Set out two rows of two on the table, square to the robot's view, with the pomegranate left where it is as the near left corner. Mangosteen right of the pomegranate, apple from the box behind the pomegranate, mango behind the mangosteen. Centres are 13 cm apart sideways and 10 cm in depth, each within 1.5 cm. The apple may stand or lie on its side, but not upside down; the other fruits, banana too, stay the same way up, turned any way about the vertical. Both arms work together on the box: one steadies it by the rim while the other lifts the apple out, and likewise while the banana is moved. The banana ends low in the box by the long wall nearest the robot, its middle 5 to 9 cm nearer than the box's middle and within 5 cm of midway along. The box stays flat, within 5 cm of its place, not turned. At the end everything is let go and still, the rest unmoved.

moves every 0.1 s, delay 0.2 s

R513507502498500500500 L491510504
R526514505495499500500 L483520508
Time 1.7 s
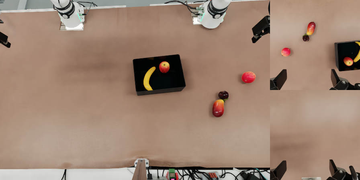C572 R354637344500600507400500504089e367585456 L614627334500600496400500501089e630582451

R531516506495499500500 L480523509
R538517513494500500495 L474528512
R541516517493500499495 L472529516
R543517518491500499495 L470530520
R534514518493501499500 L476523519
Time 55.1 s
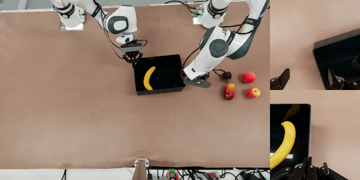C572 R490733365506580440400500490006e396607425 L569719338497600506402496521080e619592425

L456497512505494501494
L465497510504495501500
L463498511505495500500
L461499511505495500500
L455499512505494500500
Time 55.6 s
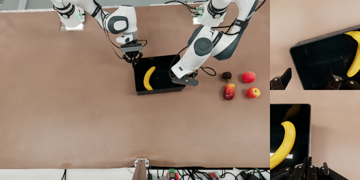C572 R490733365506580440400500490006e396607425 L556719341496600508402495518074e615594423

L463499510504495500500
L462501511504496500500
L462502511504497500500
L457502511504497500500
L466501509504497499500
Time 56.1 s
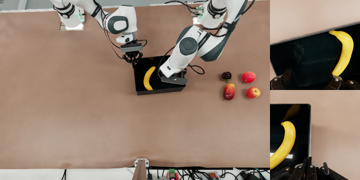C572 R490733365506580440400500490006e396607425 L541720344495599510401494515074e610597421

L465503509503497499500
L463505509503498499500
L462505509502498498500
L468504508502498498500
L472504506502498498495
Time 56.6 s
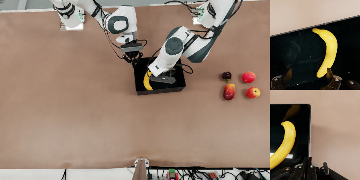C572 R490733365506580440400500490006e396607425 L525722348494599512401492513074e604602417

L478504504502499498495
L483503503501499498495
L485502502501499497500
L488501502501498497500
L490500502501498497500
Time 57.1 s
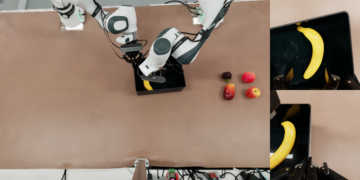C572 R490733365506580440400500490006e396607425 L516725350493599512401492513069e600606415

L491499502501499498500
L493499502
L493499502
L494499502501498497500
L496498502501498497500
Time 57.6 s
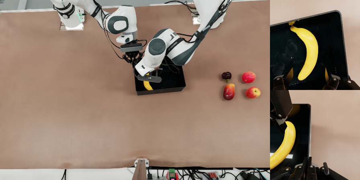C572 R490733365506580440400500490006e396607425 L513726351493599512401492514069e598608414

L498497502501498497500
L501497501
L502496501
L503496501
L503496501
